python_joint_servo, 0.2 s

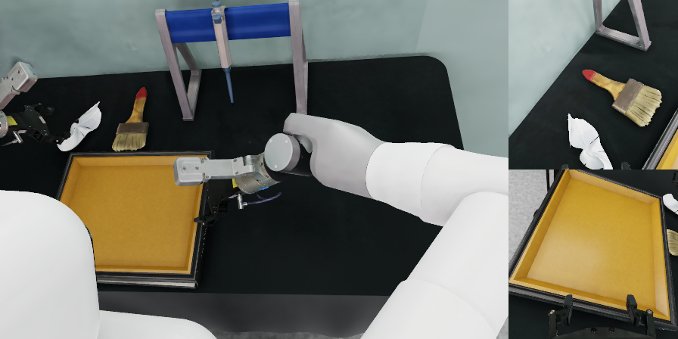R joints 81 35 -112 -89 45 -3 28, 389 44 105, -1 78 -63, 95 20 23, 69. L joints -60 63 73 -62 -35 12 -39, 575 418 106, 57 -29 -77, -71 -64 -29, 68. Camera 11 -208 875, 50 17 -85, 9 -99 -14
right.servo_j([1.406, 0.611, -1.959, -1.547, 0.792, -0.056, 0.493])
right.gripper.move(0.069)
left.servo_j([-1.043, 1.095, 1.269, -1.079, -0.611, 0.209, -0.673])
left.gripper.move(0.068)

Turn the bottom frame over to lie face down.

right.servo_j([1.447, 0.587, -1.978, -1.552, 0.717, -0.068, 0.525])
left.servo_j([-1.048, 1.151, 1.297, -1.137, -0.515, 0.085, -0.697])
left.gripper.move(0.069)
